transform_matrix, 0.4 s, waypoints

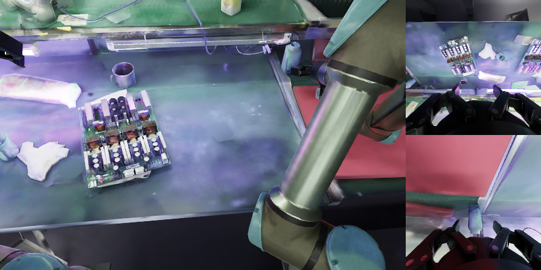R 690 -459 104, 83 3 -56, -4 100 0, 88. L 371 363 438, 50 -2 -87, 2 100 -1, 88. Camera -106 6 801, 59 -6 -80, -9 -100 1
right matrix: -0.560 -0.035 0.828 0.690 -0.020 0.999 0.029 -0.459 -0.829 0.000 -0.560 0.104; gripper: 0.088
left matrix: -0.866 0.019 0.500 0.371 0.010 1.000 -0.021 0.363 -0.500 -0.013 -0.866 0.438; gripper: 0.088

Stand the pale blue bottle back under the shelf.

done
